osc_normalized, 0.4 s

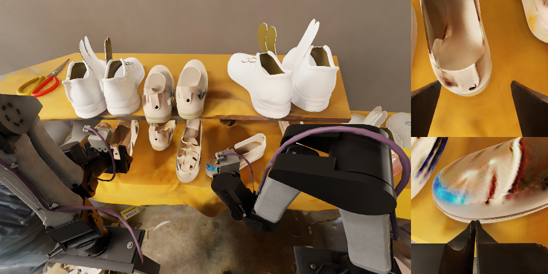R 244 -2 21, 86 31 -39, 34 -94 1, 0. L 284 386 43, 91 -3 -42, -5 -100 -2, 86. Camera -80 -5 609, 65 10 -76, 11 -99 -4

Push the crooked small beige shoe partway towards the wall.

[0.233, 0.122, -0.010, -0.006, 0.008, 0.002, 1.00, 0.150, 0.028, -0.038, 0.016, -0.055, 0.125, -0.99]
